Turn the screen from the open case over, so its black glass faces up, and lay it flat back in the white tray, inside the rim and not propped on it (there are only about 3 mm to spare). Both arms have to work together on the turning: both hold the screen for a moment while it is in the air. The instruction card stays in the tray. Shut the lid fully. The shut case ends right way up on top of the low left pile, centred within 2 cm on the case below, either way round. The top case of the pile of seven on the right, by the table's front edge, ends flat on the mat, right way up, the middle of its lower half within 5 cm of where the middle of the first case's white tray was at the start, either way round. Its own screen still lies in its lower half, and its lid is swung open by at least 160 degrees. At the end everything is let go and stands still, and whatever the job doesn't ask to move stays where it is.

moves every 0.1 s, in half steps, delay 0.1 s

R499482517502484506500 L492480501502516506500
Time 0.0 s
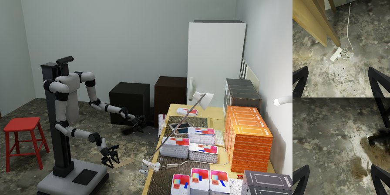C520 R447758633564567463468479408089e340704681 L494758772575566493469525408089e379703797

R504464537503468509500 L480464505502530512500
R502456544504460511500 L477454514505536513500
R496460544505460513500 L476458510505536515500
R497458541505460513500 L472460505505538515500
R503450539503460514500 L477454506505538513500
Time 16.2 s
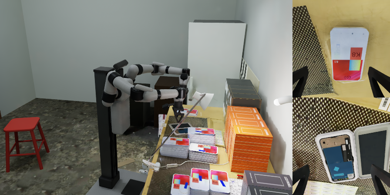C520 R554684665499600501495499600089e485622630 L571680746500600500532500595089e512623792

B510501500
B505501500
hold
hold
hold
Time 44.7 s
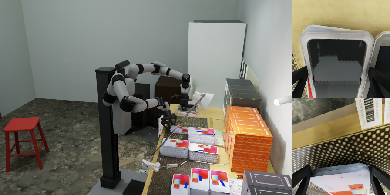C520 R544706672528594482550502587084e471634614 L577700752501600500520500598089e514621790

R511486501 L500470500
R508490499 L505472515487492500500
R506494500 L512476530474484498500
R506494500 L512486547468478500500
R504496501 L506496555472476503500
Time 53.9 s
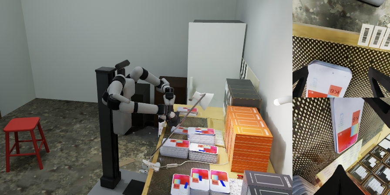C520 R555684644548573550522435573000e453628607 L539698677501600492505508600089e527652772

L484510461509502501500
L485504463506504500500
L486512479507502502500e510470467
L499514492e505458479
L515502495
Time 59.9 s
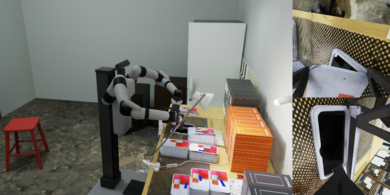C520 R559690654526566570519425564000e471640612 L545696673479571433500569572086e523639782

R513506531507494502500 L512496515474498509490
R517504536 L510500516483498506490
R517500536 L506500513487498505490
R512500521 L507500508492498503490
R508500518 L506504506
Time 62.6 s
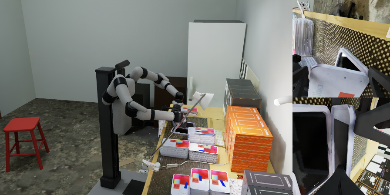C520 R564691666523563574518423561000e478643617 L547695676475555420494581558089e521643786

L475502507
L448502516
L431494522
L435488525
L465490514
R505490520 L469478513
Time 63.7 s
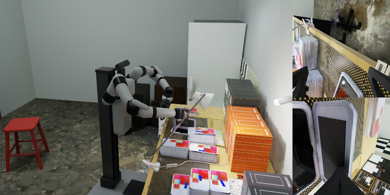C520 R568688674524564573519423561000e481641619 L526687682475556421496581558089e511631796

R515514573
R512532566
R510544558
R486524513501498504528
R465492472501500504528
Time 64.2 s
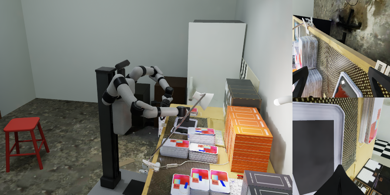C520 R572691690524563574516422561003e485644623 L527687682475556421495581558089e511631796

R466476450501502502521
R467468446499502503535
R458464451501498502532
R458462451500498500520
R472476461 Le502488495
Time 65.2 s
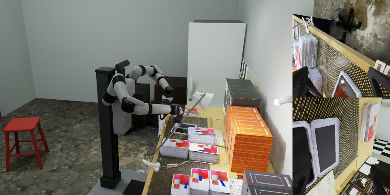C520 R559681673524564573518424562088e473635614 L527687683476556421495581558089e511629796

R483484489
R486486490
R485488493
R485486493
R485486493
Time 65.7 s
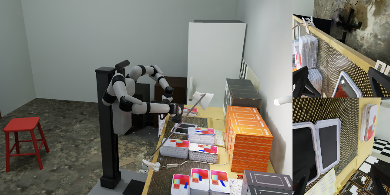C520 R557679670524565573518424562088e470633612 L527687683476556421495581558089e511629795

R487490494
R491494499
R492494503
R492494503
R493494504
R492494503
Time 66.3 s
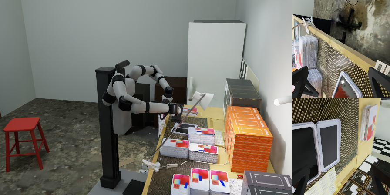C520 R556678669524564573518424562088e469632612 L527687683476556421495581558089e511629795

R494498502
R496498501
hold
hold
hold
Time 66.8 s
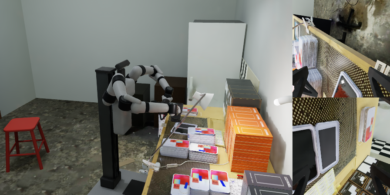C520 R555677669523564574518423561088e469632612 L527687683476556421495581558089e511629795

hold
hold
hold
hold
hold
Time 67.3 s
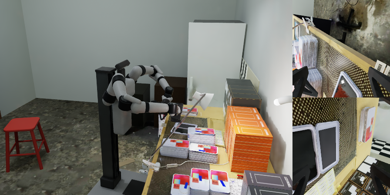C520 R555678669523564574518423561088e469632612 L527687683476556421495581558089e511629795

hold
hold
hold
hold
hold
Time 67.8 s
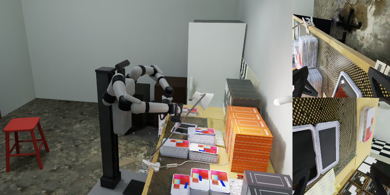C520 R555678669523564574518423561088e469632612 L527687683476556421495581558089e511629795

done
